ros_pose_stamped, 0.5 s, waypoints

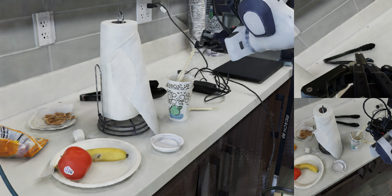R 378 -459 240, 85 -46 -27, -53 -69 -49, 2. Camera 113 639 499, 35 -87 -36, -93 -37 0
pose: {position: {x: 0.3779, y: -0.4590, z: 0.2395}, orientation: {x: -0.695, y: 0.391, z: -0.603, w: 0.010}}
gripper: {position: 0.0023}

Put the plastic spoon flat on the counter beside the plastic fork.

pose: {position: {x: 0.3787, y: -0.4501, z: 0.2635}, orientation: {x: -0.678, y: 0.385, z: -0.626, w: 0.033}}
gripper: {position: 0.0000}
